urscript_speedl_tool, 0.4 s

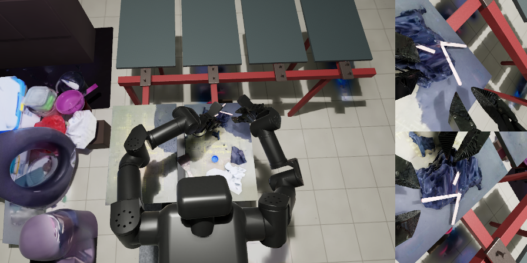R 223 1241 500, -42 85 31, 58 -1 81, 35. L 118 1248 472, 42 82 40, 71 -2 -71, 13. Camera 1337, 1 95 31, 100 -1 0

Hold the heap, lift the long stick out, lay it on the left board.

speedl(in_tool([0.022, -0.001, 0.015, 0.08, -0.09, -0.11]), a=5) # right
rq_move(182) # right
speedl(in_tool([0.004, -0.006, 0.005, -0.07, 0.04, 0.09]), a=5) # left
rq_move(223) # left
